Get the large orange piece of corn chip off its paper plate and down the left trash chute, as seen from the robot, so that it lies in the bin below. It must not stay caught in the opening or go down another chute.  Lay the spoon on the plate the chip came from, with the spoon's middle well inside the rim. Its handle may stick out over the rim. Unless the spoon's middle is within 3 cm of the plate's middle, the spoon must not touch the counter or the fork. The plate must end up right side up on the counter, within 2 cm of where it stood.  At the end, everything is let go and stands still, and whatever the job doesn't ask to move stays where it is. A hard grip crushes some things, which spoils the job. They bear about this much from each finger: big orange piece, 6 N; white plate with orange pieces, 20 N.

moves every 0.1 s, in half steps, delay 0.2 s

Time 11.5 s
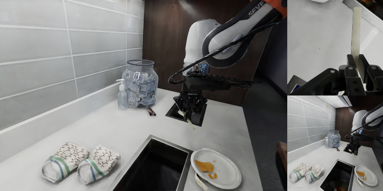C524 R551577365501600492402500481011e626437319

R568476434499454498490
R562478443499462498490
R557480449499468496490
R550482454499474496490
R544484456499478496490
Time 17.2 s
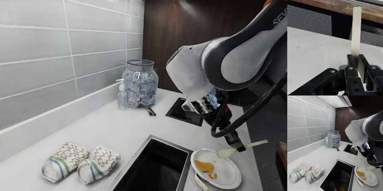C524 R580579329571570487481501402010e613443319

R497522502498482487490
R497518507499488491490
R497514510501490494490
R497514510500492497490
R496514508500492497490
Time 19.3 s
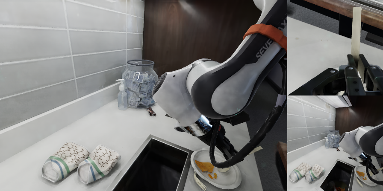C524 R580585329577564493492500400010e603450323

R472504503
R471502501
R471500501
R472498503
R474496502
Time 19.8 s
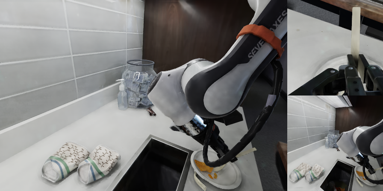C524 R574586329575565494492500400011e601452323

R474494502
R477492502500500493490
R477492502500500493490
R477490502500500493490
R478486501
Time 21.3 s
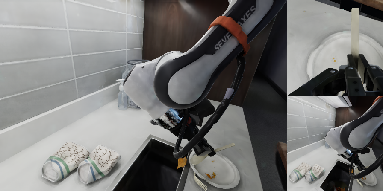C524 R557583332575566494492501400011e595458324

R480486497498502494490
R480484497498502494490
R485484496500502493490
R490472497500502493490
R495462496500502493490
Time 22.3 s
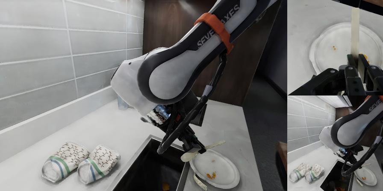C524 R551581332575566494492501400011e592461325

R510478493
R505482494
R504486495
R502490496
R502494496
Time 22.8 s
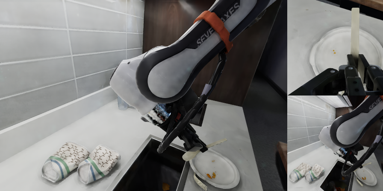C524 R552579332577564495492501400011e592461324

R502496496
R502498496
hold
hold
hold
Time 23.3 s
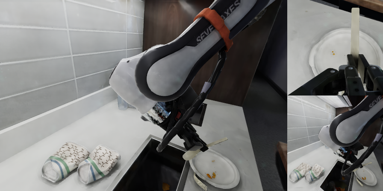C524 R552578331577563494492501400011e593460324

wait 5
R510504500500500510490
R514510499501500519490
R524516500502500533490
R533520501503502542490
R543520501503502549490
R549518499506500553490
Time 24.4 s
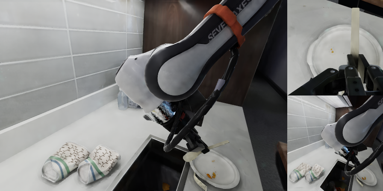C524 R554581331568573494491500400011e600453322

R552518497507500554490
R554518493507500554490
R551524493506498553490
R548526495506498550490
R534518495504498536490
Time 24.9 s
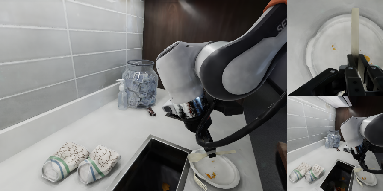C524 R561586331544590496491500400011e613442317

R523520498503498525490
R509520499501498519490
R500524500502498516490
R496524501499498513490
R494522502500498510490
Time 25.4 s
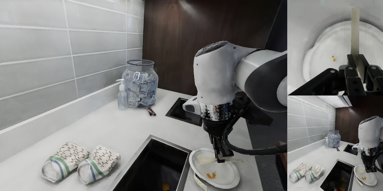C524 R567591330529596498491500400011e622437313

R490522503500498507490
R488524504
R488526504
R486526505
R486522505
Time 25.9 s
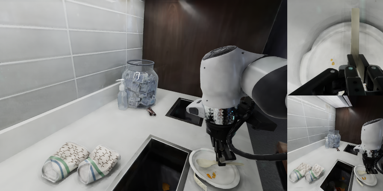C524 R568593330526596497490500400011e622438313

R486518508
R486514508
R486512508
R487510507
R489508505
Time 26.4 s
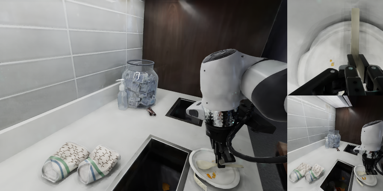C524 R567595330526597497491500400011e621438314

R490504503
R490502500
R493500497
R495498496
R499498496
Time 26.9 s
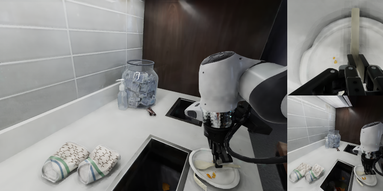C524 R566596331525597498492500400011e619439316

hold
hold
hold
hold
hold
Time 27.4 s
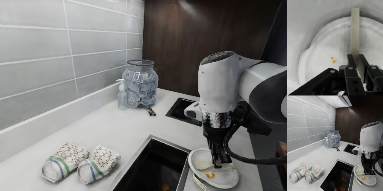C524 R566596330525597498491500400011e619439316

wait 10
R500498500500500500535
R500498500500500500535
R500498500500500500533
R500498500500500500524
R500498500500500500515
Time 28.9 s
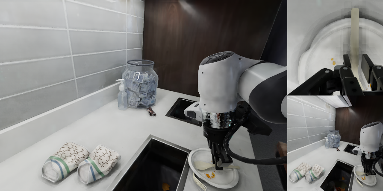C524 R566596330525597498491500400030e619439316

R500498500500500500506
hold
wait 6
R498476501
R500454500
R498420501
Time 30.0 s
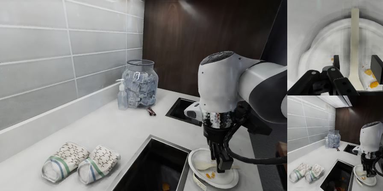C524 R566595330526597498491500400046e622438314

R497394500
R497376500
R499370498
R500384497
R501400494
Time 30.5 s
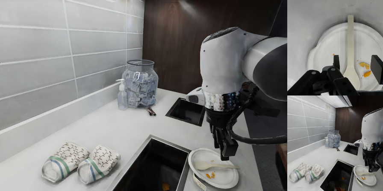C524 R566576331527596499490501400046e633434306

R500438493
R497470492
R496492491495498504500
R495504489494498502500
R495506489494498502500
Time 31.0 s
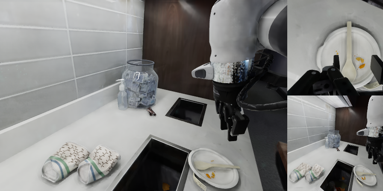C524 R567565332526597500490503401046e642432299

R495506489494498502500
R494506492
R496506495
R496506498
R497504500
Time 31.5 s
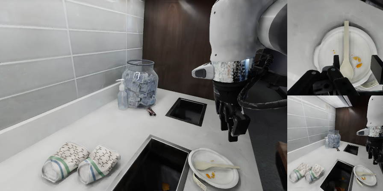C524 R566565330525597498491501400046e642432299

R497504502
R497502502
R495502504
R495500504
R495500504
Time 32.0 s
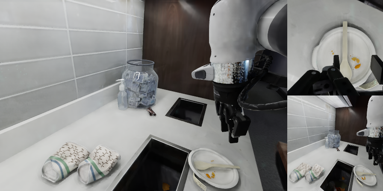C524 R567566330526597497491500400046e642432300

R494500502
R496500501
hold
hold
hold
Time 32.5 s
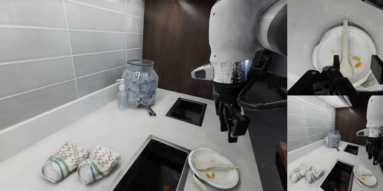C524 R566566330525597498491500400046e642432300

hold
hold
hold
hold
hold
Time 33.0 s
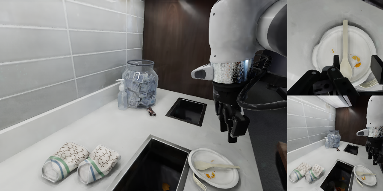C524 R566566330525597498491500400046e642432300

hold
hold
hold
hold
hold
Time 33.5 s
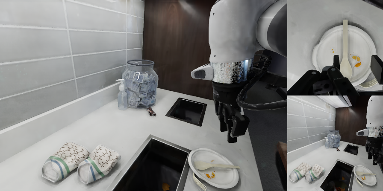C524 R566566330525597498491500400046e642432300

done
